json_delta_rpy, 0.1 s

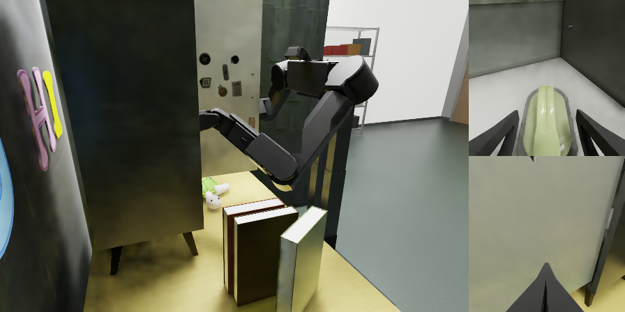R 308 -264 342, 48 88 0, 88 -48 -1, 0. L 556 -54 403, 89 -39 -24, -41 -91 -1, 61. Camera 676 933 651, -32 -88 -34, -94 35 0

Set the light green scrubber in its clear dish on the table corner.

{"left": {"position": {"x": 5.6, "y": -2.1, "z": -2.3}, "grip": 0.62}}
